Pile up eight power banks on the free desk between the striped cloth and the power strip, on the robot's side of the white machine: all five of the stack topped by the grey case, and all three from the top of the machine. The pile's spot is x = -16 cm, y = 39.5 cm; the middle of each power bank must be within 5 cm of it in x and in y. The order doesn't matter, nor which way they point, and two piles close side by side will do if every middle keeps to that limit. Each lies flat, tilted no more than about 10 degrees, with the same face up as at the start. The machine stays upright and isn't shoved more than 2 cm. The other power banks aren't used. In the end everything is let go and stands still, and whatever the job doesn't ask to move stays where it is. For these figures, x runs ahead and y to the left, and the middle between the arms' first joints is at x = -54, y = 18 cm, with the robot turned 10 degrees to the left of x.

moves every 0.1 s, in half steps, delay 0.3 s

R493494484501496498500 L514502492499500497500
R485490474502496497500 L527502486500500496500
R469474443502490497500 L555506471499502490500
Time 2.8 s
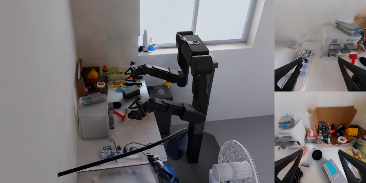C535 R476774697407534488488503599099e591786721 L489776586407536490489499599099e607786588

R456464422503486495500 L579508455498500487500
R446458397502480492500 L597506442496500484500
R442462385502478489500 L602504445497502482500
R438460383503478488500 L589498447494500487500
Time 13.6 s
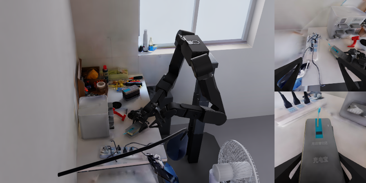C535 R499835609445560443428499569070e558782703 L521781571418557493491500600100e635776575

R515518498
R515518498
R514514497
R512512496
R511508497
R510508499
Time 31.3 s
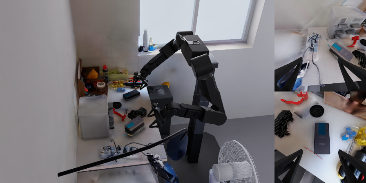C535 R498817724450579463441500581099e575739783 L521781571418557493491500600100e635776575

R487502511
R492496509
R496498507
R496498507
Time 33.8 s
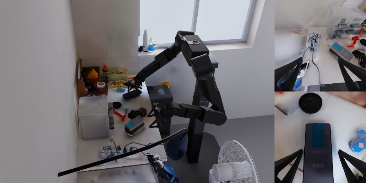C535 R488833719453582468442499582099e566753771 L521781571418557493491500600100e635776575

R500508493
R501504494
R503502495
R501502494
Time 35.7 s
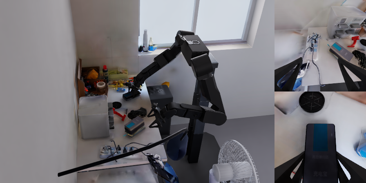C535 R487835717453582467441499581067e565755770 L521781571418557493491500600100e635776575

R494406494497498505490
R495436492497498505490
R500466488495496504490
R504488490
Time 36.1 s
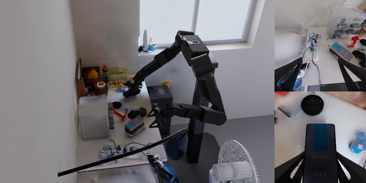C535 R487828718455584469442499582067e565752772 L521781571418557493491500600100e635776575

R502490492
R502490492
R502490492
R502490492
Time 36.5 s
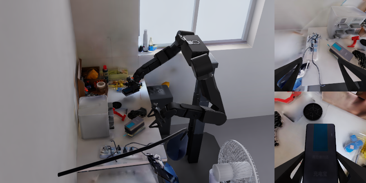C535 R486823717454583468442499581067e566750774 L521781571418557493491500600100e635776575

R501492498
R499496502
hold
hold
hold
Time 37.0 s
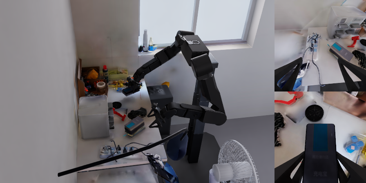C535 R487822716454582467442500581067e566750774 L521781571418557493491500600100e635776575

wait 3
R502494485
R503488472
R506474433499494502490
R507466408498492503490
R513456372493490503490
R513446353493488503490
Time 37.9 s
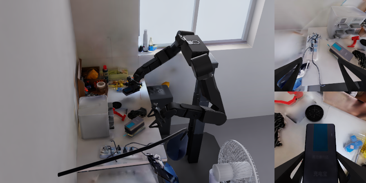C535 R487821716454583469442499582067e566751774 L521781571418557493491500600100e635776575

R504436348494488506490
R500434350494488506490
R504442352492488505490
R508450353494488506490e465554408
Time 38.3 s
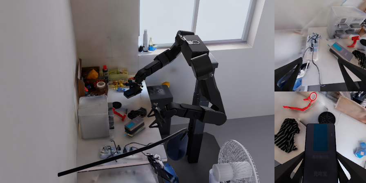C535 R491815697456584469440498580067e564757767 L521781571418557493491500600100e635776575

R509460351495490504490e465554396
R511464347492492502490
R507468350495490504490
R505476358498490503490
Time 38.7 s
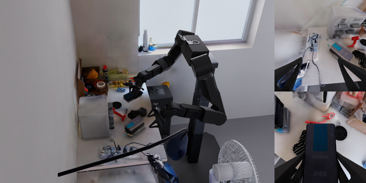C535 R492807672457584466436498577067e557766753 L521781571418557493491500600100e635776575

R507490359499490502490
R508500360500492500490
R509504363501494498490e477516376
R509502363503494499490e478508374
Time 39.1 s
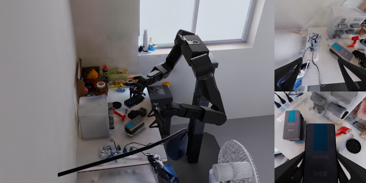C535 R495801645457582461432499573067e551774733 L521781571418557493491500600100e635776575

R507502378501494498490
R505504393502492501490
R498520426
R499536443
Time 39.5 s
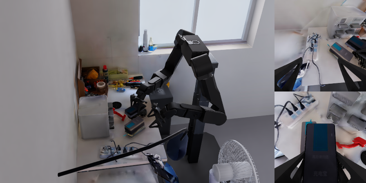C535 R497802620460582459429501570067e548777711 L521781571418557493491500600100e635776575

R500542469
R500538481
R502530489
R506524487e486492492
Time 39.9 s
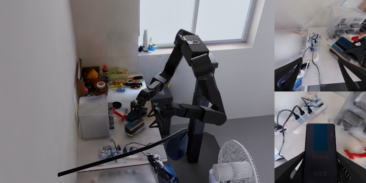C535 R498806608460581457428501569067e546776700 L521781571418557493491500600100e635776575

R508518486e485490493
R504514490505494503490
R490502494
R489500495
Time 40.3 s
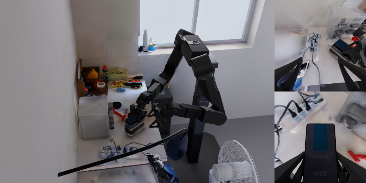C535 R500812606461582457427501568067e546776699 L521781571418557493491500600100e635776575

R491498495
R493498496
R493498496
R495500497
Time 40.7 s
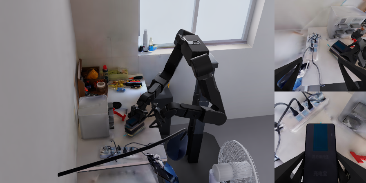C535 R499812606461582457427501568067e545776699 L521781571418557493491500600100e635776575

hold
hold
hold
hold
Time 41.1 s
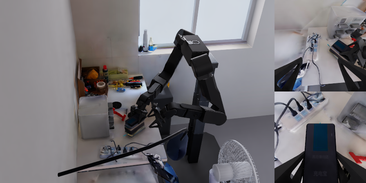C535 R498812606460582458427499568067e544775699 L521781571418557493491500600100e635776575

R500500500500500500534
R500500500500500500534
R500486500500500500530
R503474499501500498510
R502444497
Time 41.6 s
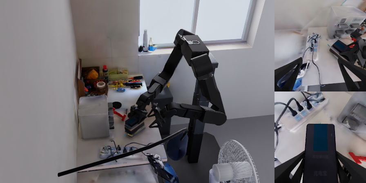C535 R498812606460582458427499568090e544775699 L521781571418557493491500600100e635776575

R500412493
R509396501492500505500
R519396511492500505500e477486519
R533412518492498502500e481490528
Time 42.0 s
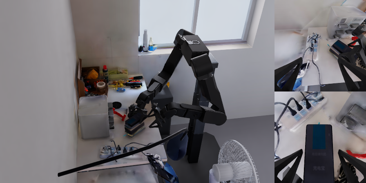C535 R498808607462584461427498569099e542774699 L521781571418557493491500600100e635776575

R529428529495496504500
R529450525
R527462517
R518480509
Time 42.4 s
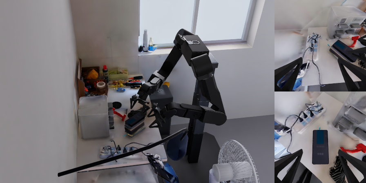C535 R501791609460583460428499569099e539772701 L521781571418557493491500600100e635776575

R510492506e495496511
R509500505e495496509
R507498504
R503494502
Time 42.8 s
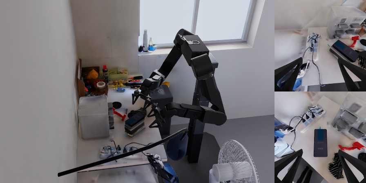C535 R504785612460582458427500569099e538771703 L521781571418557493491500600100e635776575

R506494501
R503498502
hold
hold
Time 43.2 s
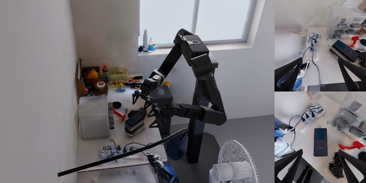C535 R504785612460582458427499569099e537771704 L521781571418557493491500600100e635776575

hold
hold
hold
hold
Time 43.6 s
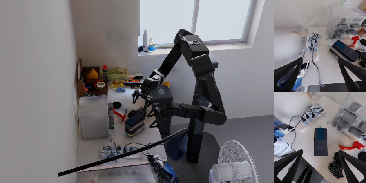C535 R504784613460582458427499569099e537771704 L521781571418557493491500600100e635776575

hold
hold
hold
hold
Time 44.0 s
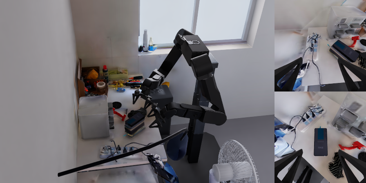C535 R504785612460582458427500568099e537771704 L521781571418557493491500600100e635776575

hold
hold
hold
hold
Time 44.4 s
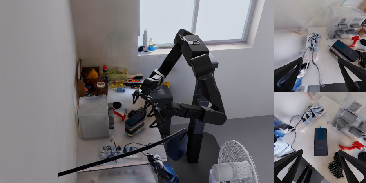C535 R504785613460582458427500568099e537771704 L521781571418557493491500600100e635776575

hold
hold
hold
hold
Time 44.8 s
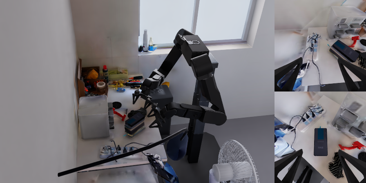C535 R504785613460582458427500568099e537771704 L521781571418557493491500600100e635776575

done
